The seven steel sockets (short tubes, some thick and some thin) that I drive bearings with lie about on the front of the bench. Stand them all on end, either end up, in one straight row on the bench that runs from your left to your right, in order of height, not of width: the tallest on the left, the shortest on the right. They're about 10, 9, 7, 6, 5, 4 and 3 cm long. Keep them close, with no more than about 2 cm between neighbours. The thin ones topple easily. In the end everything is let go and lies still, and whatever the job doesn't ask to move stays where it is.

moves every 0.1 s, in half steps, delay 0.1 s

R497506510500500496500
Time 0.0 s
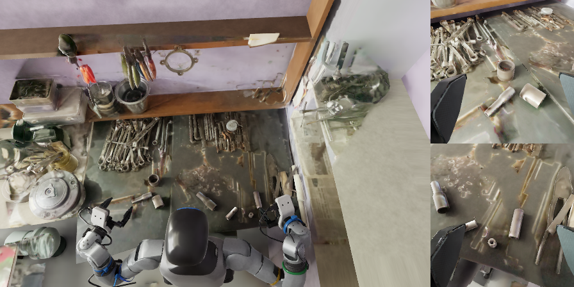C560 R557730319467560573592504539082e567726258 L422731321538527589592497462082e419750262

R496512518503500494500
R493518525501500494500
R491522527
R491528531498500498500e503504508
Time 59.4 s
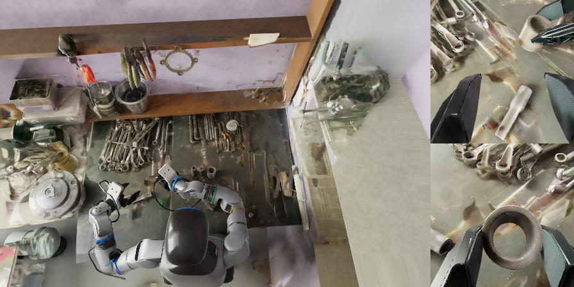C560 R450762359434552555564499577045e522736323 L425751342550546574584497445056e415748273

R518460504508496515490e531510495 L505508513489506509500
R520458504508498515490e529510493 L505506513489506509500
R521456506509498513490 L505506513489504511495
R523458509509498511490 L505506513489504511495
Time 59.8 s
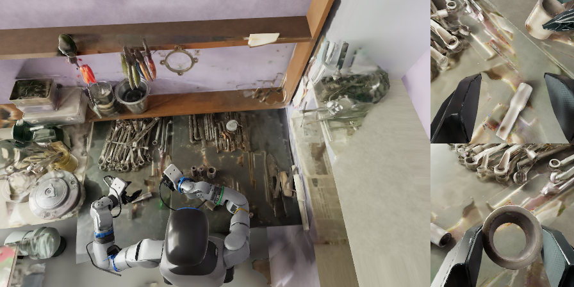C560 R454759359431547555562499579045e528737322 L427753344550554567581497442055e413745276

R523460507509498513490 L503506510489506511500
R524462505507498513490 L503504510489506509500
R523460507507500511490 L505504511489506509500
R521458508507500511490 L505504511491506509500
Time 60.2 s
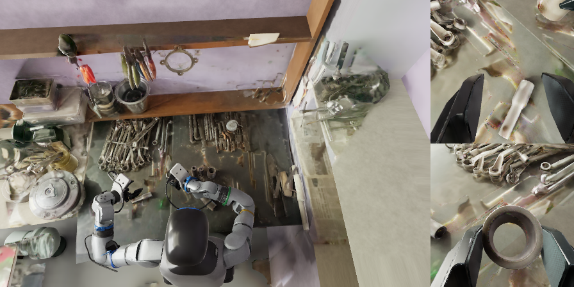C560 R460757359429545555560499580045e534737321 L428754346549562561579497439051e412741279

R524462505505500511490 L505504509489506511495
R526464505503500510490 L505502509489506511495
R526464505503500510490 L505502507491506509500
R525466507503500508490 L507504507491506509500
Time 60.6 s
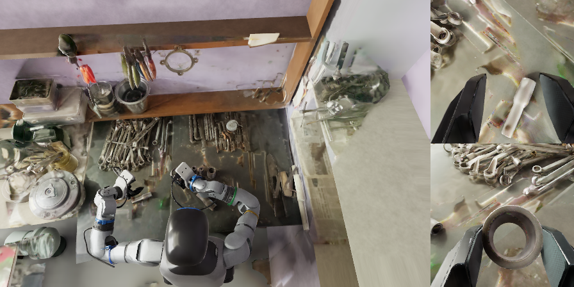C560 R465754360428543555560499580045e539736320 L429756347547569554577498436047e411737283

R528466505503502508490 L507502507491506509500
R527466507503502508490 L507500507491506509500
R528466505503502506490 L506504505489506509500
R527468507504502504490 L506502505489506509500
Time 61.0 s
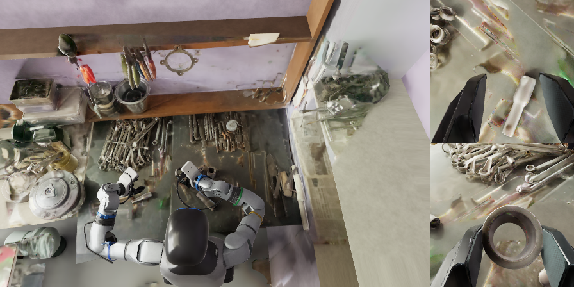C560 R470753360428542555560499580045e544735319 L430757348545575548574498433047e410734286

R527470507 L506502505489506511500
R529470507502502504490 L506504505491504511500
R531470507 L504506502491504511500
R529470507500502504490e517496490 L502506502491504511500
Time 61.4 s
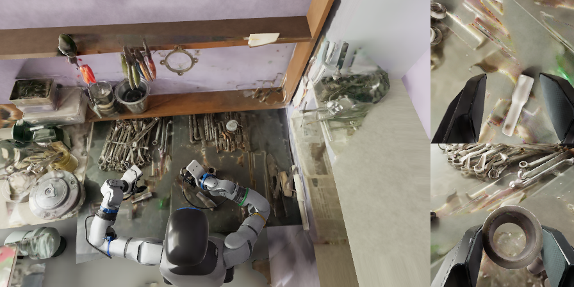C560 R476751361429544555561499579045e548733317 L432759349543581540571497430047e410730290

R527472507500502502490e515496492 L500502504491504513500
R529470507500504502490 L498504502491506513500
R531472507500504500490 L498504502491504513500
R531474507500504500490 L498506502493504513500
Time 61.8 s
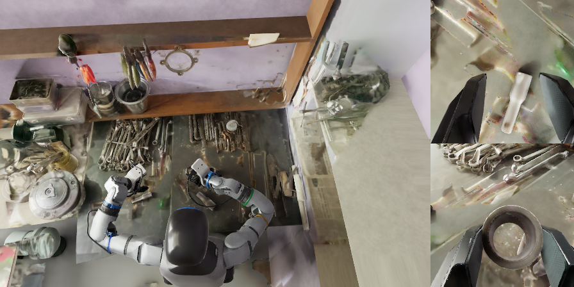C560 R481750361430547554561500579045e550732316 L433760349539586533569497427047e411728293

R531474507498504500490 L498504502493504513500
R531472507500506500490 L498504500493504511500
R531472507498506498490 L500502502493506511500
R531472509498506498490 L500502502493506511500
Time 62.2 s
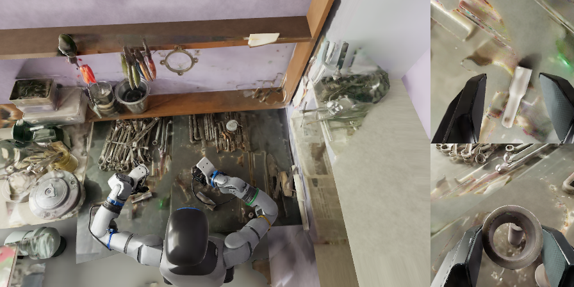C560 R488750361434552554563500577045e554729314 L433762348533591525566497425047e412727296

R529474509498504498490 L500502502495506513500
R531476511496506496490 L498504502495504513500
R533476512496506496490 L500502502495504513500
R533478512496508496490 L502500502495506511500
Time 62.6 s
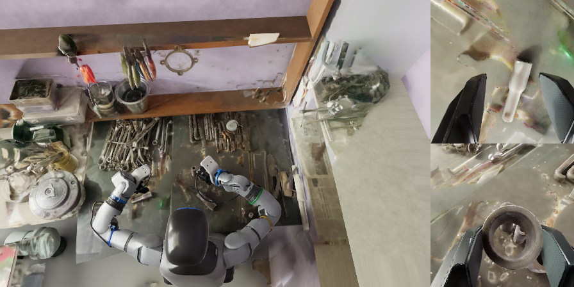C560 R492750361437557553565500576045e555726313 L433764347528594519564497423047e413726299

R535480512494508495490 L500500502495506511500e506480515
R533480512495508493490 L500500504495506511500e506478515
R533480512495508493490e500490502 L502502500493506511500
R535484510493508493490e498494504 L500506498493506511500
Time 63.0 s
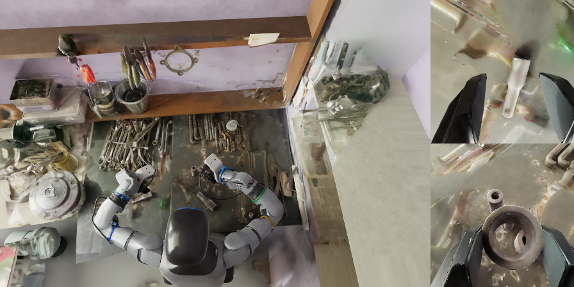C560 R499749361444565551567500574045e556722313 L433765346521597512560497420047e414723301

R535482512493510493490 L500502500495506513500
R537484512493510491490 L500498504496506514500
R535484512496508496490 L500498504496506514500
R535488512 L500498504496506514500
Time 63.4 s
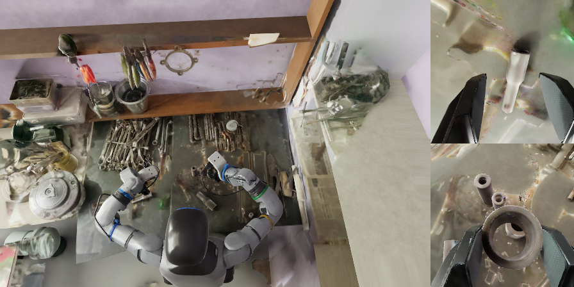C560 R504749362450572548570501572045e556721313 L433767345514599505557497418047e415722304

R533492512 L500496504497506512500e510478515
R535494514506504503490 L500496504497506512500e510474515
R532494516508504505490 L502502498493506511500
R530494517508502505490 L500506498493506513500
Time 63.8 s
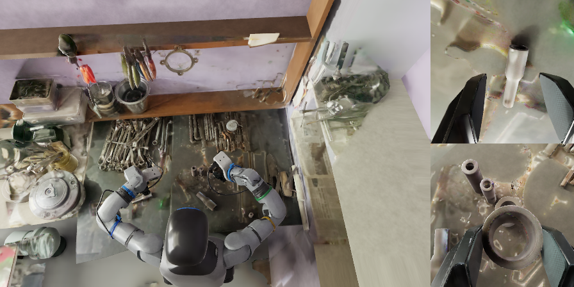C560 R510751362452574547571502571045e558720311 L433767344506600500554497416047e417719306

R527494515508500505490 L502502502495506513500
R526500517508502503490 L497496506498506514500
R526504517508504503490 L499496508498506514500
R522506517508502503490 L499496508498506514500e514478516
